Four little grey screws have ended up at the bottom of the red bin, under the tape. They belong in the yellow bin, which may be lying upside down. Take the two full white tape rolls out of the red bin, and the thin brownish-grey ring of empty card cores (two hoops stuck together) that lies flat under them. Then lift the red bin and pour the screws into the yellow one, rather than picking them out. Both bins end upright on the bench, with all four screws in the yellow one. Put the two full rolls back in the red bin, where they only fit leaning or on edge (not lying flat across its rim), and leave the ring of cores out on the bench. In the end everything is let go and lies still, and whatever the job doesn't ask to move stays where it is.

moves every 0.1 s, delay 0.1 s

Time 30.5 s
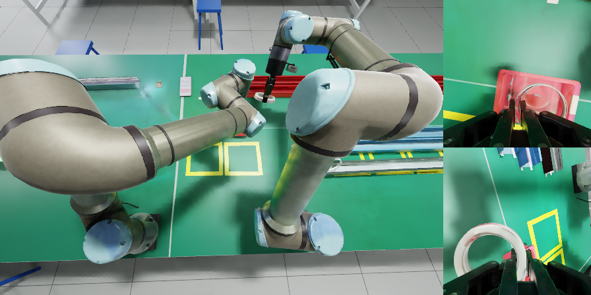C568 R555654374484584447476445420015 L512672356491600498598509516009

L421502461500469500491
L416505454500467500491
L424506455500470500491
L448506467500479500491
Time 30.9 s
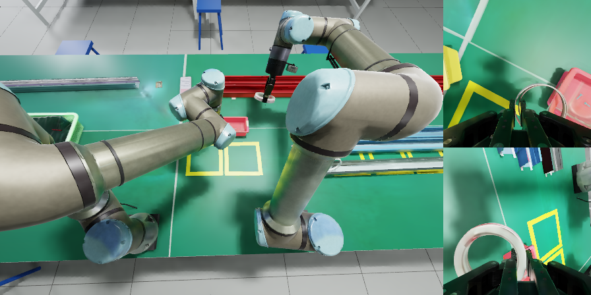C568 R555654374484584447476445420015 L485674342492600495586510550009

L476503485500490500491
L494501496
hold
hold
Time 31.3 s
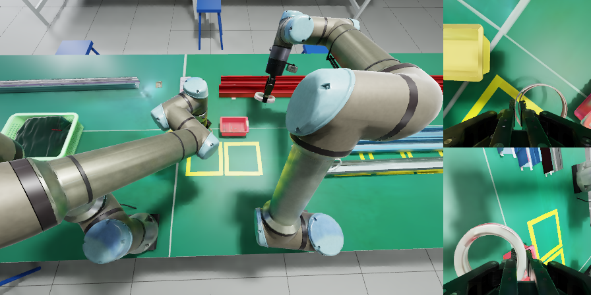C568 R555654374484584447476445420015 L476675336492600494579510561009

hold
L500506500
L500512500
L500517500
L499517499
L499515499
